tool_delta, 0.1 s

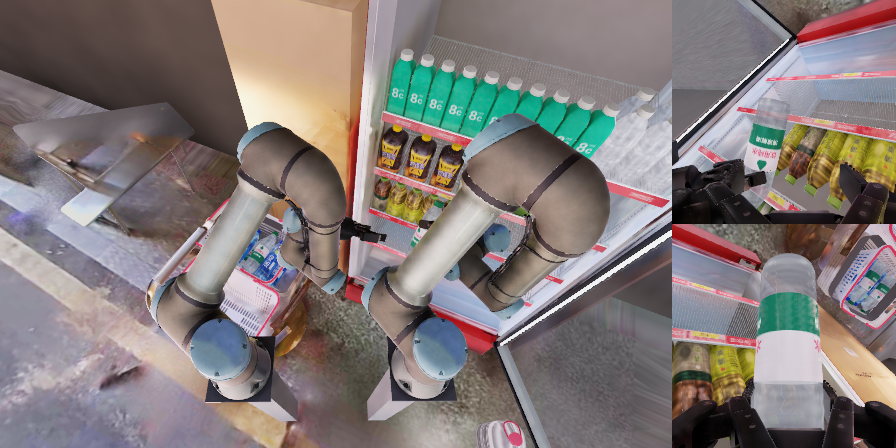R 314 1042 649, -33 74 59, -93 -38 -6, 59. L 139 1032 612, 85 51 16, -46 55 70, 87. Camera 1009, 0 85 53, 100 0 0

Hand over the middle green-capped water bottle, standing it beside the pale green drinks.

R489459443515478498461 L499500474500500500501
